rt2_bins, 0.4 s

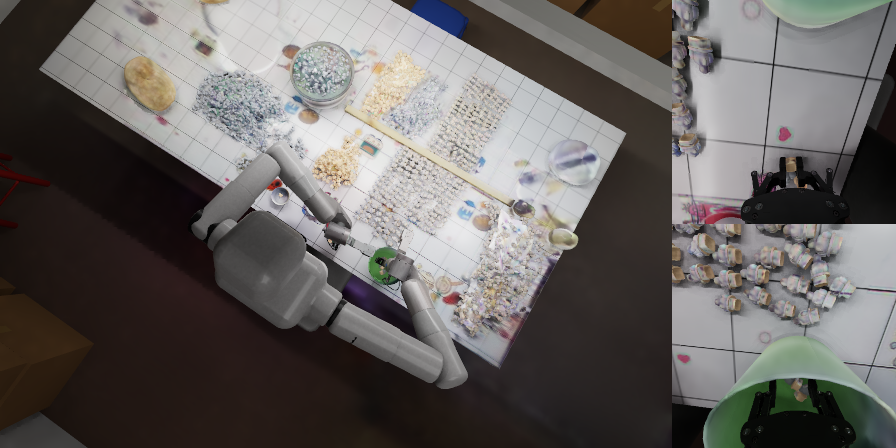R 215 -293 46, 1 8 -100, 9 -99 -8, 41. L 198 -83 17, 0 -3 -100, -98 -18 1, 13. Camera 110 -128 1303, 11 7 -99, 54 -84 0

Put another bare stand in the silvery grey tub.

0 126 127 160 140 129 128 103 128 137 155 126 128 129 255
